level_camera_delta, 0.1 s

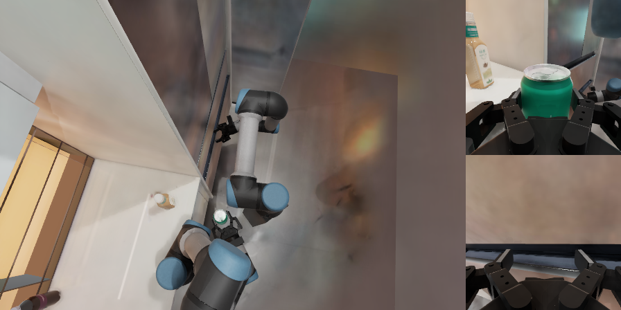R -118 1613 619, -90 31 -31, -19 35 92, 85. L -55 1234 72, -44 16 88, 89 -1 45, 61. Camera 2083, 0 96 29, 100 0 0

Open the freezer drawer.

R505501499500500500501 L500500500500500500460
